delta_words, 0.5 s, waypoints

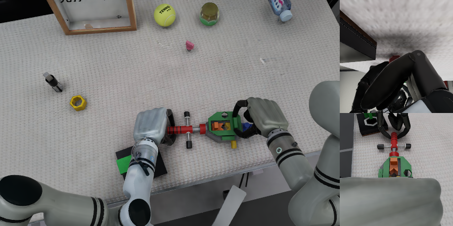R 179 726 219, -70 71 -2, -2 0 100, 29, tips -17 96 111, -32 121 134, -29 87 77, -41 86 60, -60 81 54. L 14 758 208, 74 67 3, -5 1 100, 20, tips 16 95 109, 41 113 136, 36 84 80, 49 85 63, 64 81 53. Camera 770, 0 95 32, 100 0 0

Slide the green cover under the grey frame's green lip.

R down 8 near 1 tipaway 1 close 29t500500500i500500500 L right 0 tipaway 0 close 20t500500500l500500500
